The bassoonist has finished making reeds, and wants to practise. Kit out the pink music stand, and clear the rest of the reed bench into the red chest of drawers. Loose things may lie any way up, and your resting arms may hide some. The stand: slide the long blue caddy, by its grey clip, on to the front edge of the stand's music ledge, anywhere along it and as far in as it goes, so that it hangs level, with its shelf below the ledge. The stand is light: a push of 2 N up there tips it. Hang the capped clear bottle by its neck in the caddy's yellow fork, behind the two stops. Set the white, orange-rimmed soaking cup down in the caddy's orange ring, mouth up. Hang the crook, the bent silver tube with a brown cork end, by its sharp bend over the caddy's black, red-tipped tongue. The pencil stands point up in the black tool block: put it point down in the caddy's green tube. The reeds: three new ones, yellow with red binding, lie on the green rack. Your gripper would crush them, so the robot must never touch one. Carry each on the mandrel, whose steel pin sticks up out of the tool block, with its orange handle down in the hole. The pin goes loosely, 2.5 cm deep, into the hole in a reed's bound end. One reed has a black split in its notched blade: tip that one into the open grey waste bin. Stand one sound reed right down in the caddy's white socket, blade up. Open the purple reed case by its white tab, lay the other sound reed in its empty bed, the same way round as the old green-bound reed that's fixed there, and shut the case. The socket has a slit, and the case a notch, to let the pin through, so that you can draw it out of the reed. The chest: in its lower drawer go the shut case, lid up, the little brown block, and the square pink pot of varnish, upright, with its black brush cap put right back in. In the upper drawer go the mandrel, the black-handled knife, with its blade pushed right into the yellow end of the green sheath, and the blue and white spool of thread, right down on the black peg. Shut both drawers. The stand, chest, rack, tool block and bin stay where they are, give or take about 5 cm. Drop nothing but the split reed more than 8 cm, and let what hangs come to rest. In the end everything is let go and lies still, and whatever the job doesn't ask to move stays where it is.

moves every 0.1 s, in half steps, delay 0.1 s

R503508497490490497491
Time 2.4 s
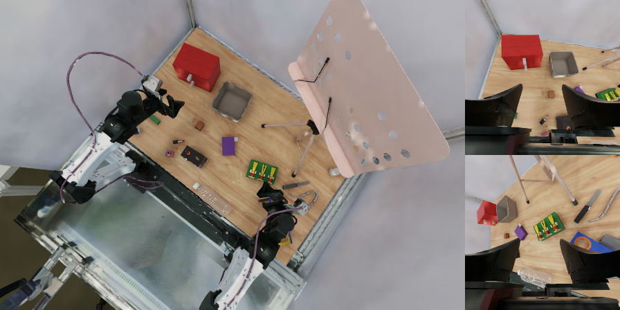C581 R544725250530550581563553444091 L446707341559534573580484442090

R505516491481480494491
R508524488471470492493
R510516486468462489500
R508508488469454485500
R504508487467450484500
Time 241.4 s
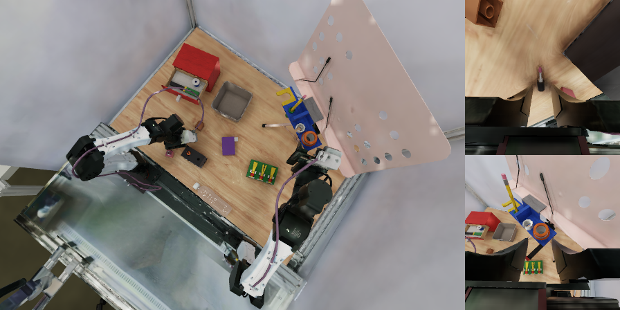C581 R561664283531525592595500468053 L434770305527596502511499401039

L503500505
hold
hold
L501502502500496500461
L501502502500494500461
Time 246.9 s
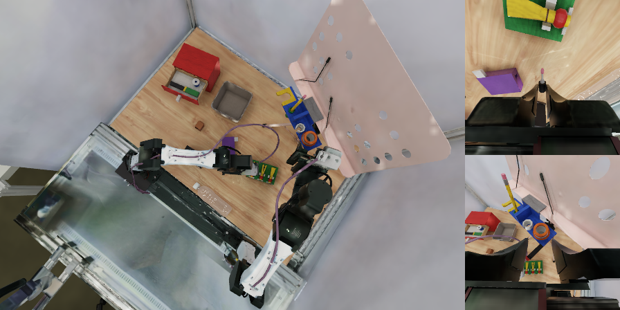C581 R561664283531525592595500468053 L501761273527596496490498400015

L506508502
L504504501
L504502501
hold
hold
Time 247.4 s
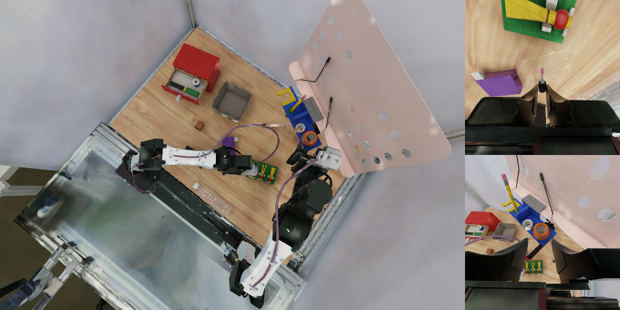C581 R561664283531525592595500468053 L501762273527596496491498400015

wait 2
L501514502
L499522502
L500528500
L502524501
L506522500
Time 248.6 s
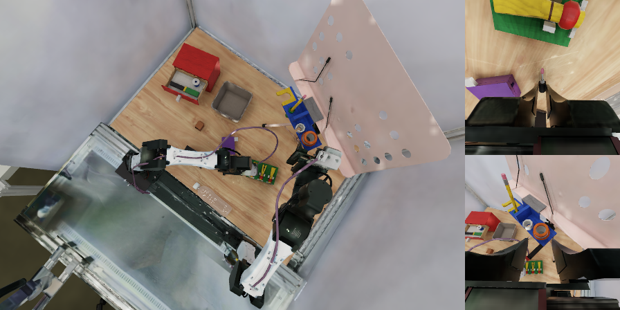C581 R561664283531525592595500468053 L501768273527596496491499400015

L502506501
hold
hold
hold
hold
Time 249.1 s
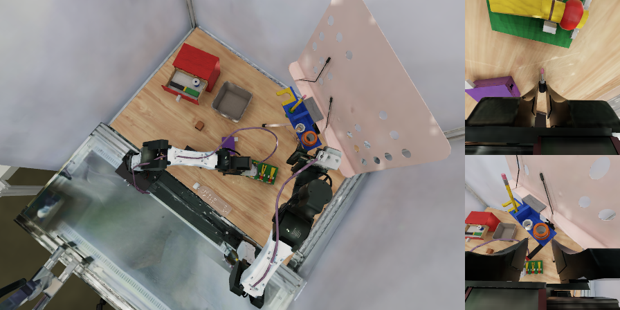C581 R561664283531525592595500468053 L502769273528596496491499400015

L500500500500502500516
L500500500500502500516
L500500500500502500514
hold
hold
hold
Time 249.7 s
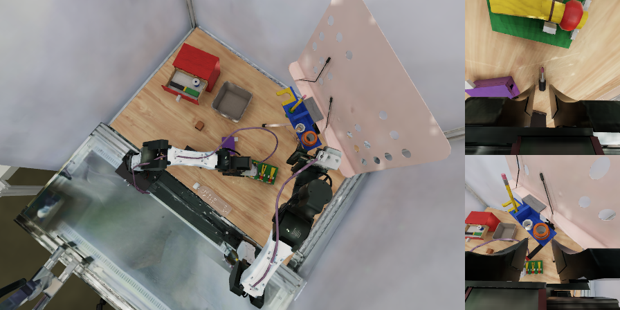C581 R561664283531525592595500468053 L502769273528596496491499400030

hold
L494484500
L489466501
L481440501499500498510
L474414503500500494510
L477412501497500480507
L480420503496500470500
L485442502496500463500
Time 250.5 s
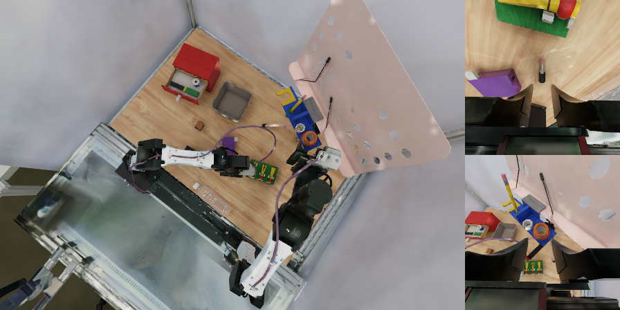C581 R561664283531525592595500468053 L498764273529596496491499400039

L501458502495500459500
L514462502495500453500
L520456502494502448500
L525450499493502446500
L531444501494502444500
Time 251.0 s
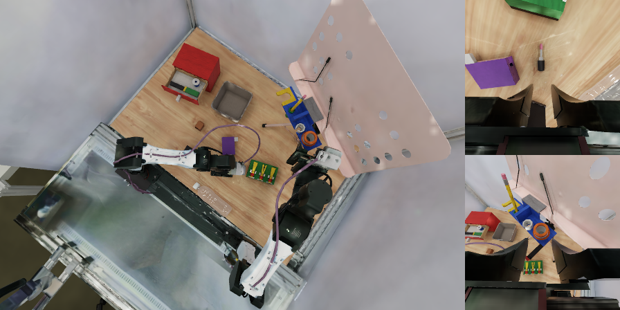C581 R561664283531525592595500468053 L491763273543590496491500400039

L533444501494502444500
L530446505493502446500
L528446504493502446500
L527444506494502444500
L527442506494502444500
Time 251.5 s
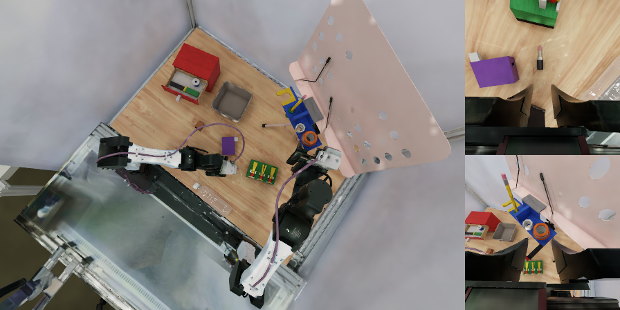C581 R561664283531525592595500468053 L490761273562578493490499400039

L528440504494502442500
L530438505494502442500
L528436504494502442500
L536446504493502452500
L543452504495500461500
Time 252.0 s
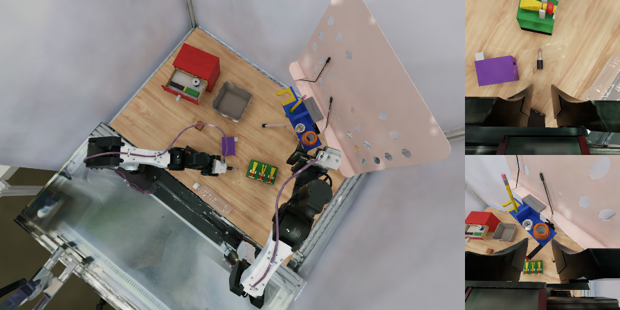C581 R561664283531525592595500468053 L488761273577563491489499401039

L545458503495500467500
L539472503497500474500
L529488502497500482500
L525494501496500484500
L525492501496500484500
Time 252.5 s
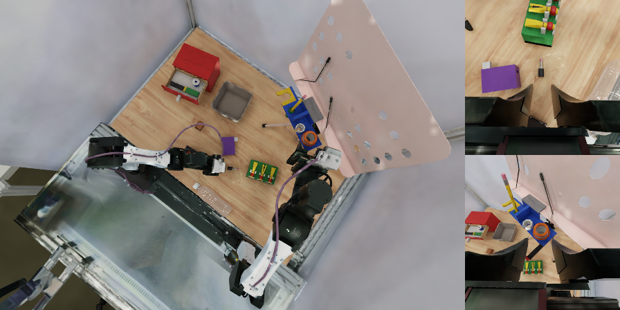C581 R561664283531525592595500468053 L492759273584554491489500401039

L522486502496500486500
L520482502496500486500
L518476501495500488500
L516476503497500489500
L514480502496500491500
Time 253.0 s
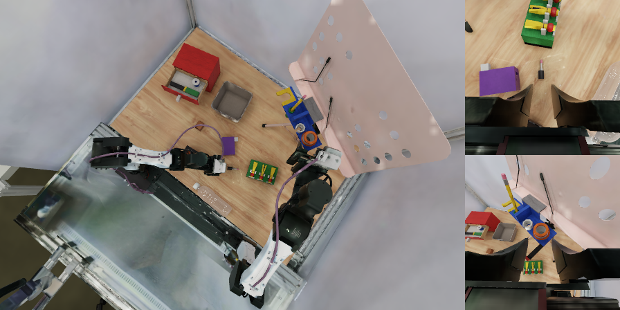C581 R561664283531525592595500468053 L493760273585552491489500401039

L514480502496500491500
L512480501496500491500
L512480501496500491500
L514480502496500491500
L514480502496500491500
L512480501496500491500
L512480501496500491500
L512480501496500491500
L512480501496500491500
L512480501496500491500
L512482501496500493500
L508486502497500495500
L505490504
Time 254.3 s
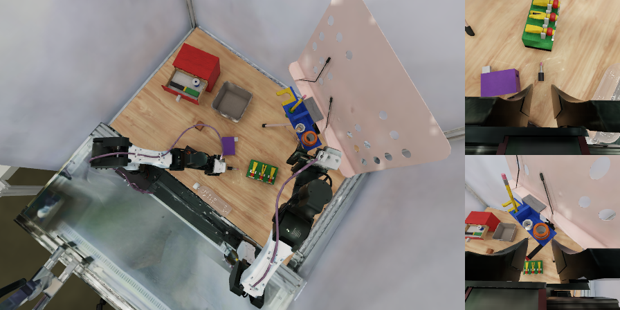C581 R561664283531525592595500468053 L495759273586549490489500401039

L506492502
L506492502
L506492502
L506492502
L506492502
L505492504
L505492504
L514508502
L523520500
L527530500
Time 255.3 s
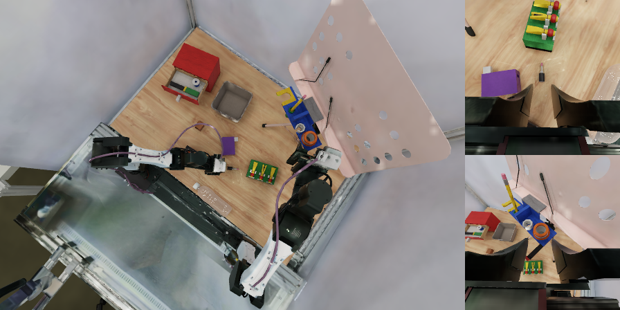C581 R561664283531525592595500468053 L495760273587549490489499401039

L523520499
L527506500500500494500
L530494498499500489500
L532498499498502491500
L530502498500502494500
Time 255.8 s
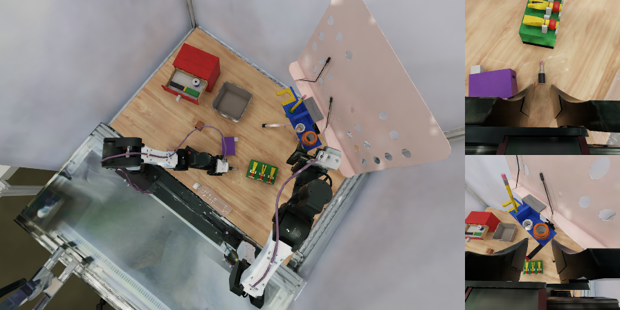C581 R561664283531525592595500468053 L497766273586550490489499401039

L527498500500500494500
L529496500500500494500
L527496500500500494500
L525496499500500494500
L521494500
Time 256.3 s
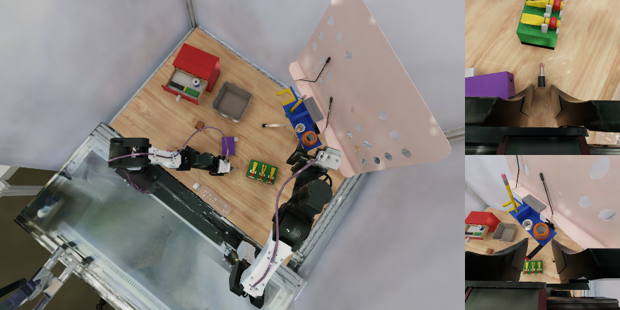C581 R561664283531525592595500468053 L499768273586549489489499401039

L515494500
L513494500
L513494500
L513494500
L513494500
L513494500
L510496501
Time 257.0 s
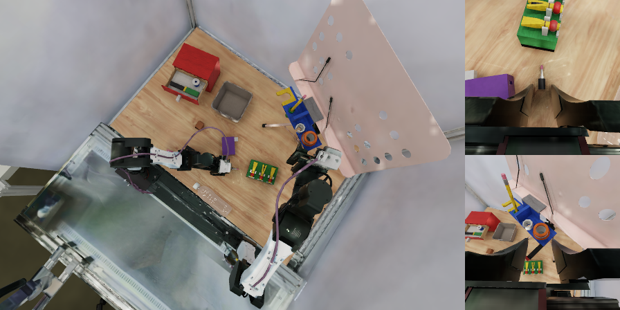C581 R561664283531525592595500468053 L500768273587548489489499401039

L504496499
hold
hold
hold
L498502499502500501461
L500500500502500501461
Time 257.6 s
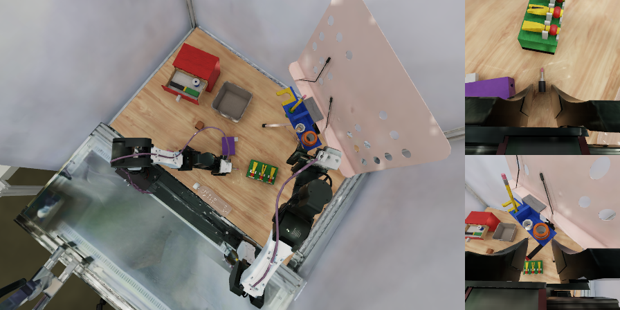C581 R561664283531525592595500468053 L501767273587548489489499401032

L500500500502500501475
L500500500502500501486
L500500500502500501486
L500500500502500501486
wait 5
L498476501
L498450501
L505420497
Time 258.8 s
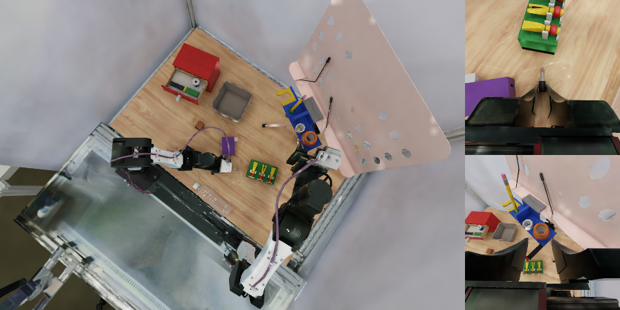C581 R561664283531525592595500468053 L501767273586549489489498401015

L512396495499498498490
L518378503495490496490
L513380512491482502490
L485392535486470511490
L465400556481460515490
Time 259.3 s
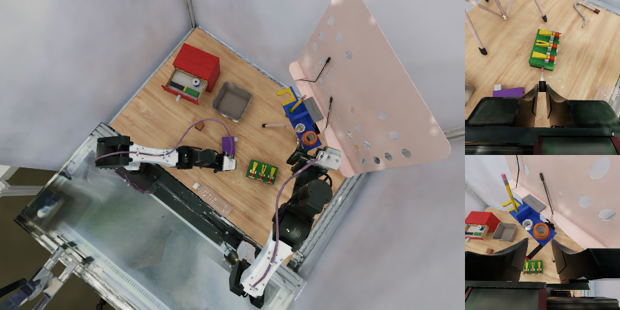C581 R561664283531525592595500468053 L506746274589545492493498400015

L437430571479456521490
L424456580478454525490
L430482569482462526490
L424500561481464528490
L421502556481464528490
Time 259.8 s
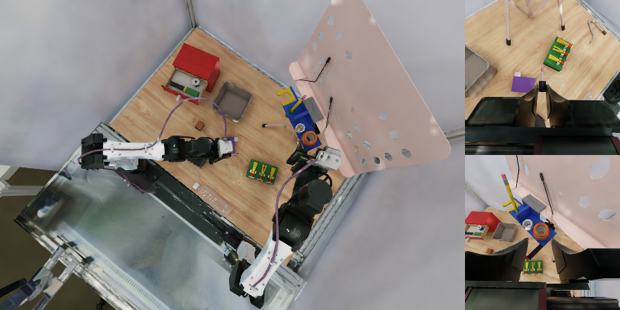C581 R561664283531525592595500468053 L499732286585552507515488402015

L430500548483470522490
L425498549483468522490
L419500547481468523490
L431504536484474520490
L423508534483472524490
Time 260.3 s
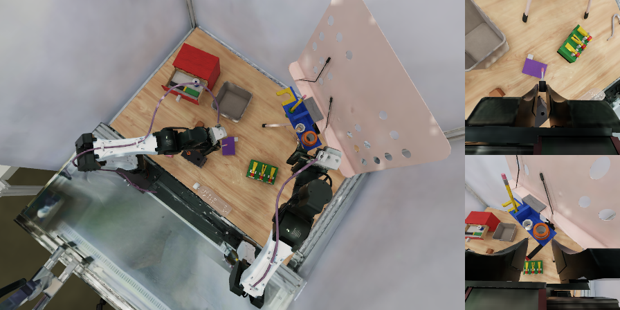C581 R561664283531525592595500468053 L488733296574565516535483408015

L419514528479472527490
L431510522483476522490
L423514521480474525490
L416518517479474529490
L406520516474472532490
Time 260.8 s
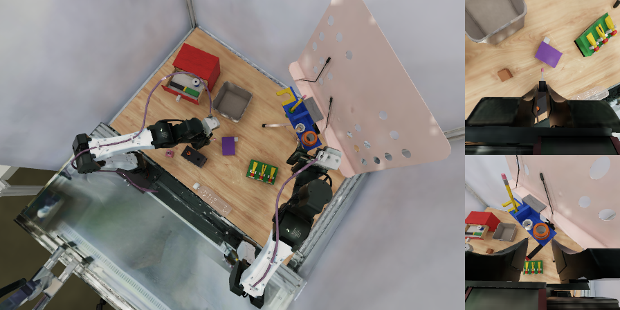C581 R561664283531525592595500468053 L476737302560578520551482416015

L398524514471470535490
L396528501468470537490
L396528491466472538490
L401526481463474539490
L402526478461474541490
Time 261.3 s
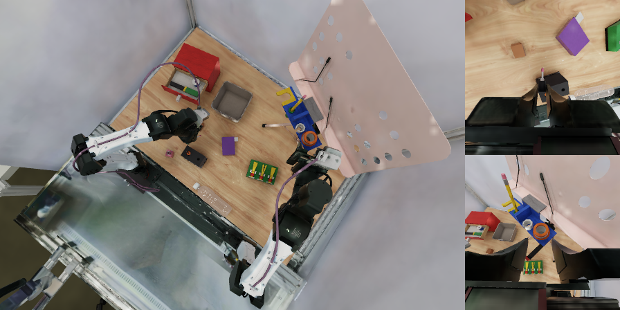C581 R561664283531525592595500468053 L460741306540590518569483430015

L406526472457474540490
L406526466457474541490
L407518460455474541490
L413512456453474538490
L418506453451474538490
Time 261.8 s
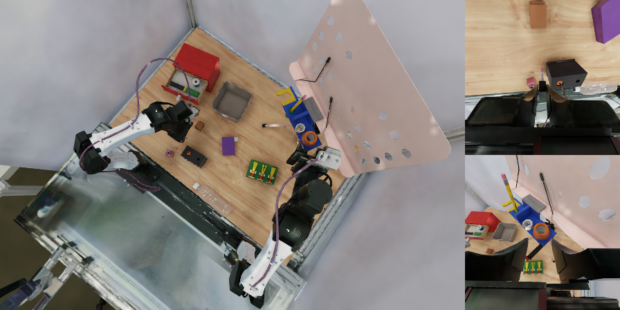C581 R561664283531525592595500468053 L446745305518598503582487445015

L419502449451474538490
L425496445449474537490
L429490444449474537490
L433482443448474537490
L438478442446474536490
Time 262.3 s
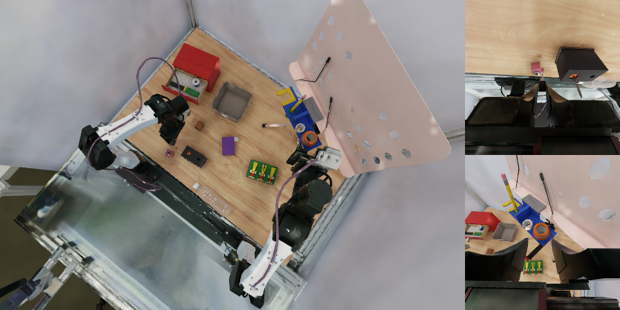C581 R561664283531525592595500468053 L435747302501598483591492460015

L453478449456480529490
L460480451459484526490
L466480453462484522490
L471490458467486520490
L475498464473488515490
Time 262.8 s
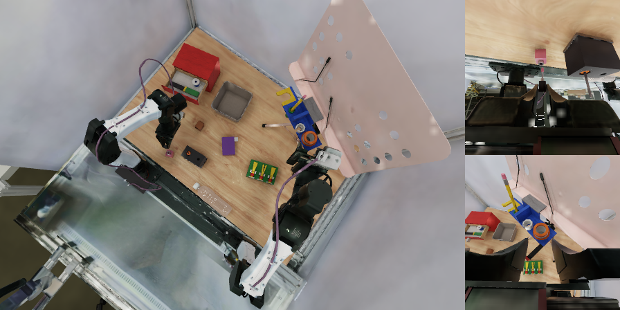C581 R561664283531525592595500468053 L429746298491593464595497470015

L479504467478492512490
L479508467480494513490
L479514467480494513490
L480516469482494511490
L480514469483494509490
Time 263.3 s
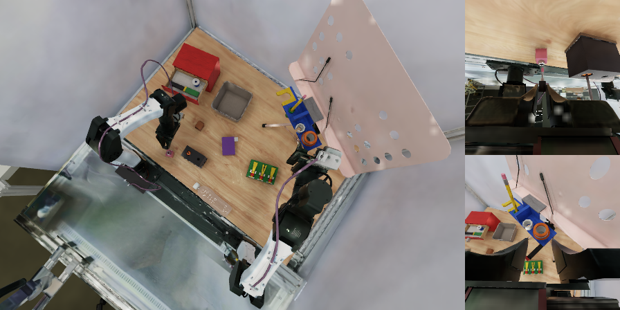C581 R561664283531525592595500468053 L429748297490592462596498471015

L482508470485494510490
L482502470483494509490
L480500469483494509490
L480498469482494511490
L478498469482494511490
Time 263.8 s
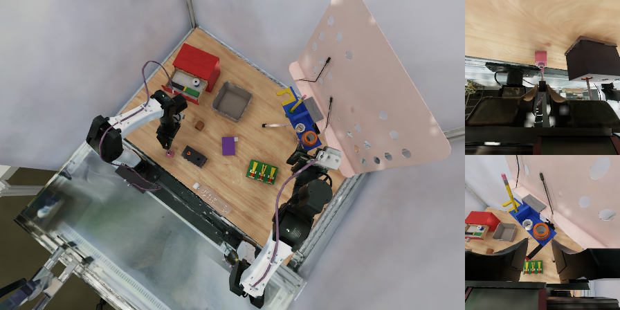C581 R561664283531525592595500468053 L429750297491592462596497471015

L478498469482494511490
L478498469482494511490
L478498469482494511490
L478498469482494511490
L478498469482494511490
L478498469482494511490
L481496472485494510490
L485492479490496507490
L492490485492498506490
L493492490494498505490
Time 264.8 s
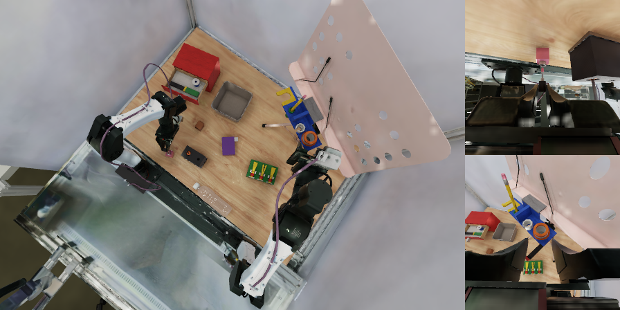C581 R561664283531525592595500468053 L427750295489590457596499473015

L495492490495498503490
L494494492
L494494492
L494494492
L494494492
L494494492
L494494492
L493496494
L497496497
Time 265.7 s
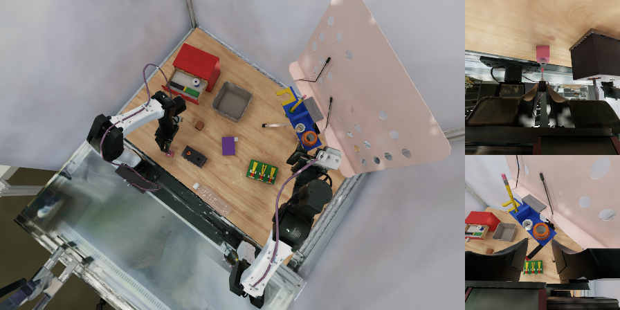C581 R561664283531525592595500468053 L427750294489589455596499474015

L499498498
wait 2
L499502496
L502506494
L502510492
L506514493
L507512498
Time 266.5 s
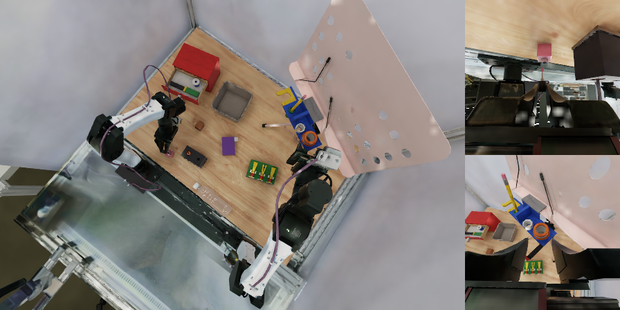C581 R561664283531525592595500468053 L426750292487588453597500475015

L510510503
L511508505
L509508505
L509506505
L509506505
L509506505
L509506505
L509506505
L509506505
L508506502
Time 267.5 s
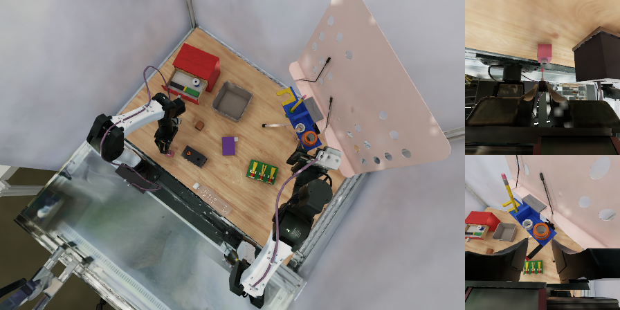C581 R561664283531525592595500468053 L426751292488588454597500475015

L506504502
L504502501
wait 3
L501500502500502500490
L505500506500506500490
L505502506
L502504507
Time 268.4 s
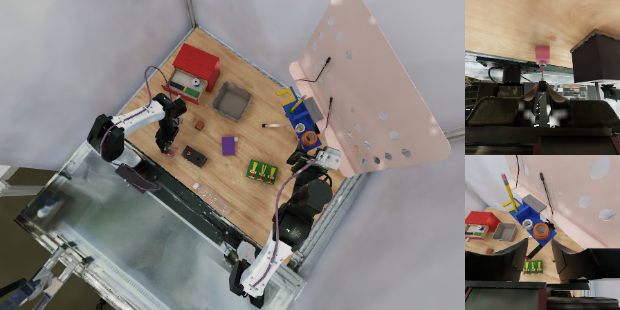C581 R561664283531525592595500468053 L427752292488588454597500474015

L504504507
L504506509
L502508509
L502510507
L500510506
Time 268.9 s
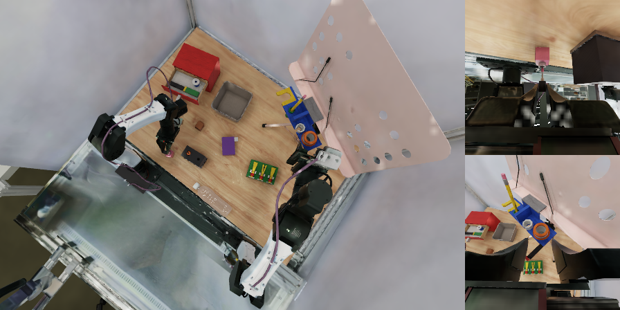C581 R561664283531525592595500468053 L427752292487588454596500474015

L502512507
L500512506
L500512506
L500500500500500500490
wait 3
L499498502
L501494504
L502494507501502498490
L501494511501504498490
L501494511
L501494511
L501494511
L503494511
L502494509
L498494506
L496496501
L496496501
L496496501
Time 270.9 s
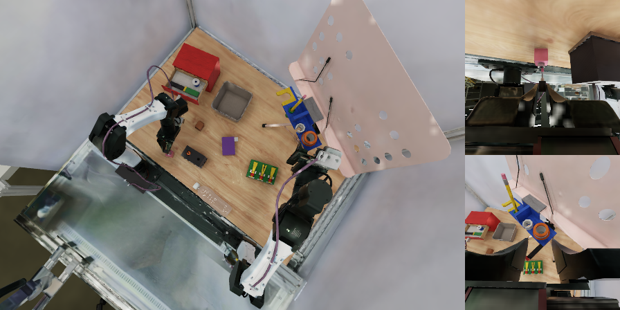C581 R561664283531525592595500468053 L428752293488588455596499472015

L496496501
L496496501
L496496501
L498496501
L497496503
L499498504
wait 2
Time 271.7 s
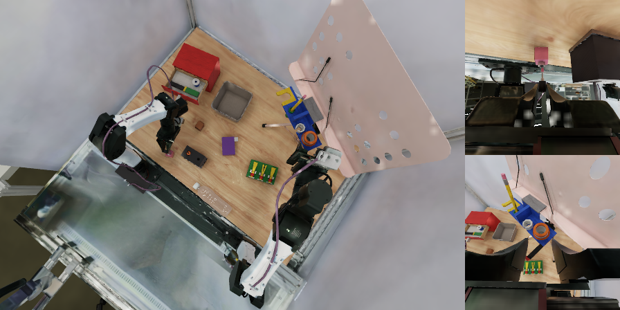C581 R561664283531525592595500468053 L427752293487588454596499472015

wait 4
L498502501501498502490
L496502499501496502490
L496506499
L498510499
L499512498
